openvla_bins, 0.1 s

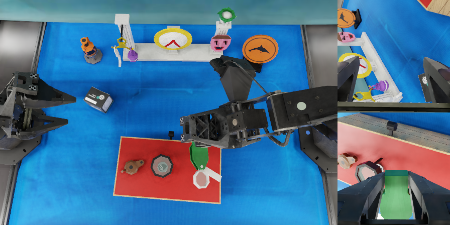R 64 52 500, -42 23 88, 91 7 41, 23. L -218 -2 501, 84 11 53, -48 63 62, 69. Camera 687, -1 -28 -96

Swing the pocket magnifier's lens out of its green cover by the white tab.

131 134 133 123 149 138 0 128 128 128 128 128 127 255
